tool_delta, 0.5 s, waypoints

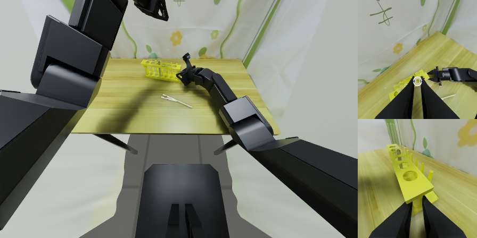R 2 382 516, -70 38 61, 66 0 75, 20. L -54 139 529, 51 67 54, 73 0 -68, 13. Base. Camera 426, 0 87 49, 100 -1 0

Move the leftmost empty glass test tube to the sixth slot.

R500501500500500500496 L486526534499500500495 B500500500
